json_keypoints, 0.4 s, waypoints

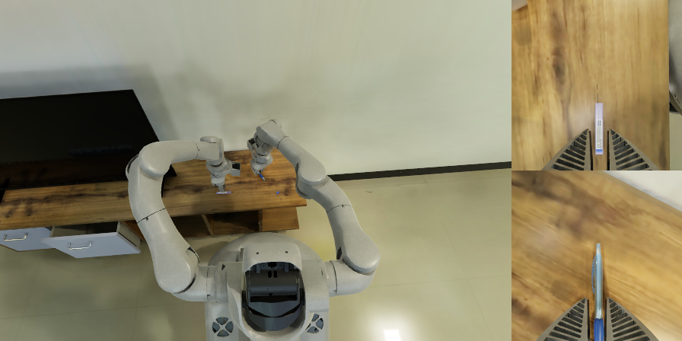R 606 13 16, 14 9 -99, 53 -85 0, 17. L 503 184 46, 0 0 -100, -100 1 0, 17. Camera -138 27 1264, 52 0 -86, -4 -100 -2
{"right": {"points": [588.4, 2.5, 134.4, 595.8, 29.3, 16.1, 615.5, -2.5, 16.1]}, "left": {"points": [502.8, 183.4, 165.8, 484.6, 184.0, 45.8, 522.0, 183.8, 45.9]}}

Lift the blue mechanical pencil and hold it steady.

{"right": {"points": [590.0, 2.7, 136.4, 598.2, 29.4, 18.2, 617.6, -2.1, 18.2]}, "left": {"points": [502.9, 183.3, 165.9, 484.9, 183.9, 45.8, 522.0, 183.6, 46.0]}}
